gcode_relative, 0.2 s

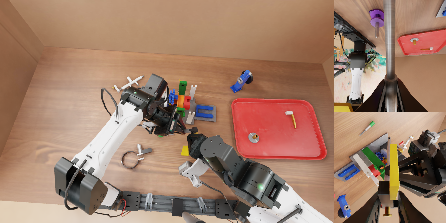R 206 -22 272, 62 44 -66, 15 75 64, 23. L 244 9 231, -18 -75 -64, 97 -23 -1, 15. Camera 36 57 868, 40 1 -92, 7 -100 2

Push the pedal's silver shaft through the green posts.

T1 G91 G1 X0.2 Y-0.4 Z0.3 A0.0 B-0.2 C0.0 S22.6
T2 G91 G1 X0.0 Y0.0 Z0.0 A0.0 B0.0 C0.0 S0.0
